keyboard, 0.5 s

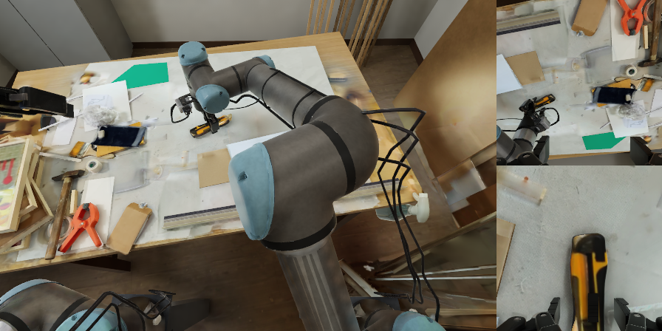R -155 737 551, 0 100 0, -47 0 89, 62. L -361 329 278, 1 87 49, -100 1 2, 87. Camera 755, -2 89 46, 100 2 0

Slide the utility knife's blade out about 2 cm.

R> d2 r23 s2 z25
